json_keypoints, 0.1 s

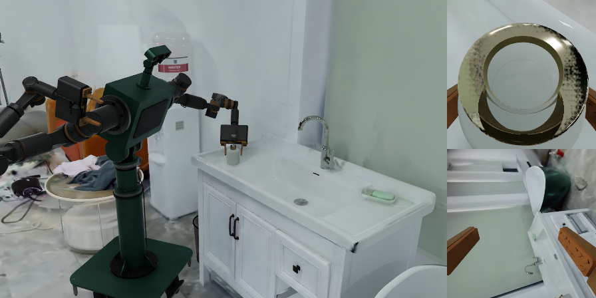R 261 -503 452, 96 0 -28, -28 2 -96, 72. L 444 297 57, 21 -68 -71, -95 -31 1, 72. Base. Camera 1135 -1617 819, -34 88 -34, 93 36 0
{"right": {"points": [146.0, -502.8, 484.8, 274.0, -504.3, 495.9, 248.7, -502.0, 407.6]}, "left": {"points": [418.4, 377.7, 142.1, 400.5, 282.4, 57.8, 487.9, 311.0, 57.0]}, "base": [0.0, 0.0, 0.000]}

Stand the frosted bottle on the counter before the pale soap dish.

{"right": {"points": [145.9, -502.9, 484.8, 274.0, -504.5, 495.9, 248.6, -502.2, 407.6]}, "left": {"points": [418.7, 376.9, 142.4, 404.4, 282.5, 57.9, 486.1, 309.5, 57.7]}}
